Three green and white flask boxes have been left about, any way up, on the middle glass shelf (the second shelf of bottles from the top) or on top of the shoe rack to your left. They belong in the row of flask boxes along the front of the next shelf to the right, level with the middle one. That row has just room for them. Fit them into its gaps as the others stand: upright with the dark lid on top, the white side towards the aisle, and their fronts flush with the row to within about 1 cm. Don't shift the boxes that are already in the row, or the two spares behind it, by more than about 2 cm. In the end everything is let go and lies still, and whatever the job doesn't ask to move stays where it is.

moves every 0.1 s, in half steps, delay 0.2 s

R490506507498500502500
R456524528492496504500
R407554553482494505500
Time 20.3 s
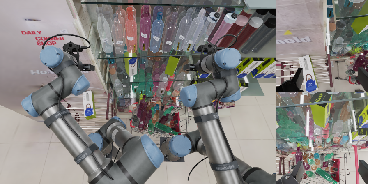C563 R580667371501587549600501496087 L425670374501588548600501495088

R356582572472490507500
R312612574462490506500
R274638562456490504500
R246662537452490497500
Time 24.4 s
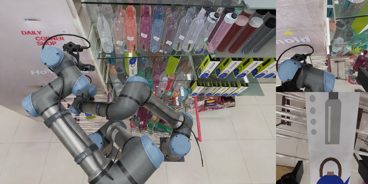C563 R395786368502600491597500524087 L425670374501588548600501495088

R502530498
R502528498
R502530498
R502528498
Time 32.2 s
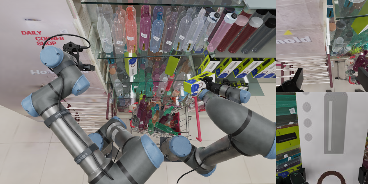C563 R618732388451559565524580446073 L425670374501588548600501495088

R577480454510516495490
R546488470506510496490
R519494487502504498490
R504498496
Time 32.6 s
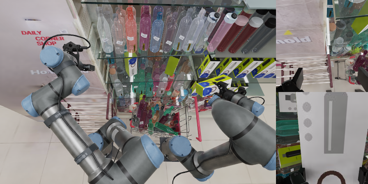C563 R641727377467553578521585451073 L425670374501588548600501495088

hold
hold
hold
R510498507504500496490
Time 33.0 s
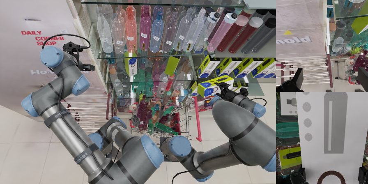C563 R642726376468552579521585452073 L425670374501588548600501495088

R539494524511498487490
R579490550520496471490
R620490572528492455490
R648494586535490442490
R668504589538490432490
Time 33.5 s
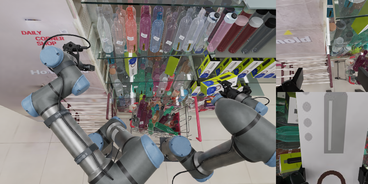C563 R648725380471550582528586457073 L425670374501588548600501495088

R674514585540492422490
R674530575540492418490
R663544561539494414490
R646558544537494416490
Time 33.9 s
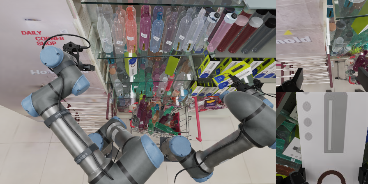C563 R681725397487536592569570482073 L425670374501588548600501495088

R623566527532498420490
R598568511528498427490
R572564502521500439490
R550554497517502453490
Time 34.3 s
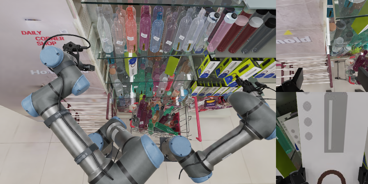C563 R707735405498518598596528496073 L425670374501588548600501495088

R528536495510502470490
R512518497505502486490
R504506498
hold
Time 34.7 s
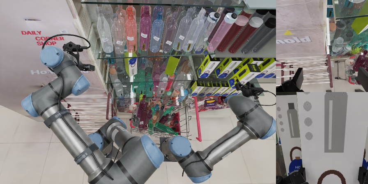C563 R715743405503508600600501497073 L425670374501588548600501495088

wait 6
R499498512
R499494522502500500490
R496492530
R496492530504498500490
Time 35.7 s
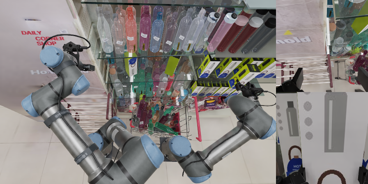C563 R716744405503508600600500497073 L425670374501588548600501495088

R498496532
R500502532
R498506532
R498506532
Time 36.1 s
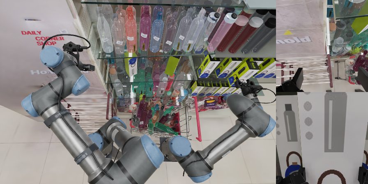C563 R716742410503506600600500497073 L425670374501588548600501495088

R498504534
R500504534
R500504534
R498504534
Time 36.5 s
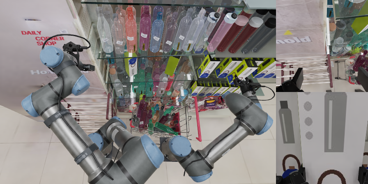C563 R716743416503506600600500497073 L425670374501588548600501495088

R498506534
R498506532
R501508526
R499508520
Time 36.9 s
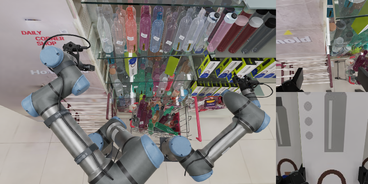C563 R716744422503506600600500497073 L425670374501588548600501495088

R499510516
R497510516
R497506510
R498502506
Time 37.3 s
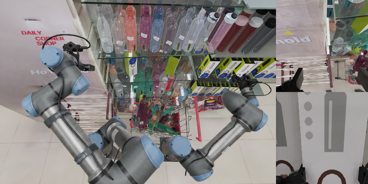C563 R716746426503506600600500497073 L425670374501588548600501495088

R498502500500500500515
R498502500500500500515
R498502500500500500515
R498502500500500502509
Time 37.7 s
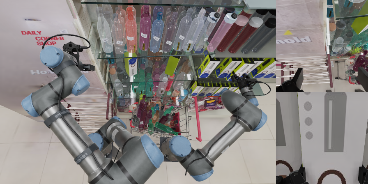C563 R716746427503506600600500497073 L425670374501588548600501495088

hold
hold
R501506490
R499510480
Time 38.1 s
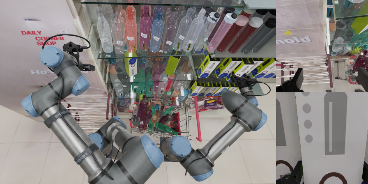C563 R716746426503506600600501497087 L425670374501588548600501495088

R499514472
R499514472
R501514474
R501516474
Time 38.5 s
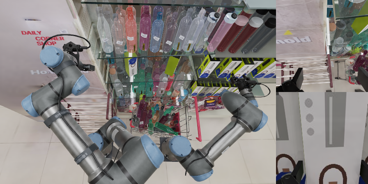C563 R716748423503506600600500497087 L425670374501588548600501495088

R499516472
R499514472
R499510480500500500460
R501504490500500500460
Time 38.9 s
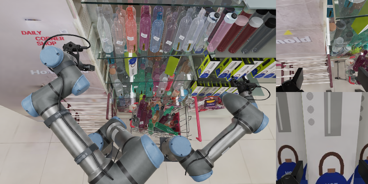C563 R716751419503506600600500497087 L425670374501588548600501495088

R500500496500500500460
R502500498500500500475
R502500506500500500490
R501498516
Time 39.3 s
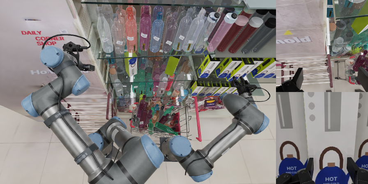C563 R715752417503506600600500497051 L425670374501588548600501495088

R501500522
R501500524
R501500524
R501500524
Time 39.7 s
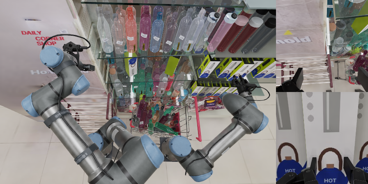C563 R716752419503506600600500497046 L425670374501588548600501495088

R501500524
R501500524
R499500520
R499500516
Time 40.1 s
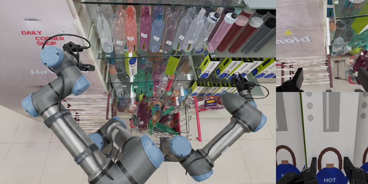C563 R716752423503506600600500497046 L425670374501588548600501495088

R499500512
R501500512
R502500508
R500500504
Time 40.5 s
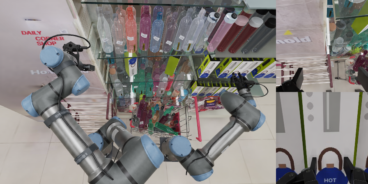C563 R716752426503506600600500497046 L425670374501588548600501495088

hold
hold
R500496494500500500540
R499494488500500500540
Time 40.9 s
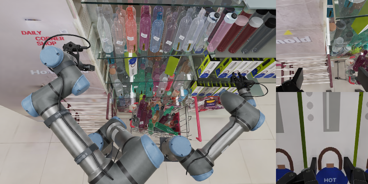C563 R716752427503506600600500497046 L425670374501588548600501495088

R499486482500500500540
R501478480500500498528
R501474480500500498516
R501476482
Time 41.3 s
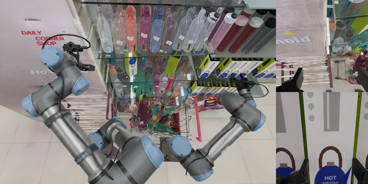C563 R716751425503506600600501497077 L425670374501588548600501495088

R499476482
R501474482
R501474480
R501474482
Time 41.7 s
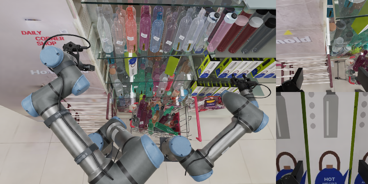C563 R716747422503506600600500497087 L425670374501588548600501495088

R499482488
R500490494
R500496498
R500496498
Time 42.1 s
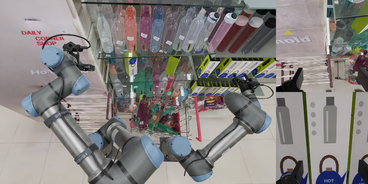C563 R716744419503506600600500497087 L425670374501588548600501495088

R500496500
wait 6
R492502502500500504500
R464508508499498512500
R421516514497494526500
R377524519496488540500
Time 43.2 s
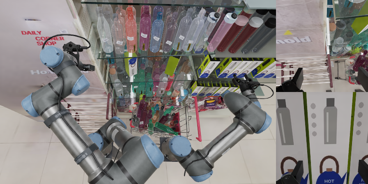C563 R715744419502506600600501497087 L425670374501588548600501495088

R343528516493486550500
R313528508491484558500
R292526495487484563500
R279520478482484567500
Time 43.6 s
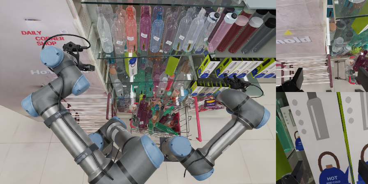C563 R692748422494509599596526504087 L425670374501588548600501495088

R274514462480484567500
R277504446478486567500
R289498435477486563500
R308492426475488559500
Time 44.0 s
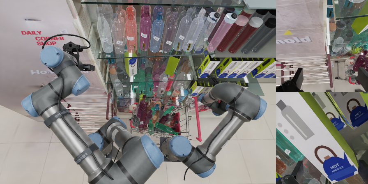C563 R652751417479514597577564508087 L425670374501588548600501495088

R334488423477488551500
R364484429480492543500
R399486443484494531500
R438490465489496519500
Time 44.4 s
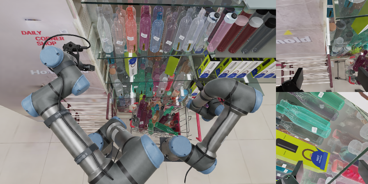C563 R618750404466518592549587501087 L425670374501588548600501495088

R475496485495498510500
R494500496
hold
hold
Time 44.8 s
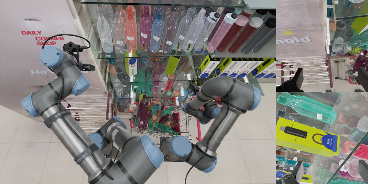C563 R608748398462519590538592497087 L425670374501588548600501495088

hold
R498502502
R492502508498500504500
R485502515494502508500
R477502525491502514500
R468502532489504517500
